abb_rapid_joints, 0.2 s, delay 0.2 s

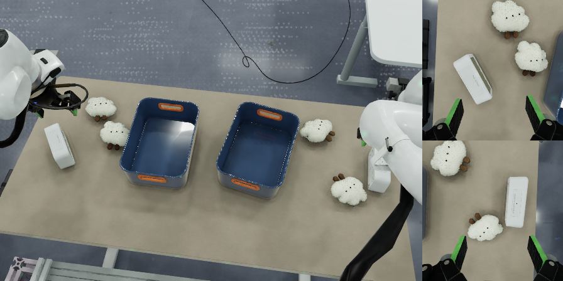R joints 1 -11 -6 -128 0 128 -1, 529 -459 205, 21 -1 -98, -5 -100 0, 89. L joints -3 -15 6 -132 1 130 -7, 523 423 201, 23 2 -97, 18 -98 3, 89. Camera -84 -86 1064, 55 7 -83, 13 -99 0
T_ROB_R: MoveAbsJ [0.6,-10.7,-5.8,-128.4,0.4,127.9,-1.2], vmax, fine, tool0;
T_ROB_R: g_MoveTo 89.4;
T_ROB_L: MoveAbsJ [-3.5,-14.9,5.7,-132.3,1.0,129.8,-7.0], vmax, fine, tool0;
T_ROB_L: g_MoveTo 89.4;

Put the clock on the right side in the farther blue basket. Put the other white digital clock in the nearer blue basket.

T_ROB_R: MoveAbsJ [-1.8,8.4,-9.0,-113.1,2.3,119.0,-4.6], vmax, fine, tool0;
T_ROB_L: MoveAbsJ [0.9,-3.7,7.0,-126.5,-0.9,122.5,-23.4], vmax, fine, tool0;
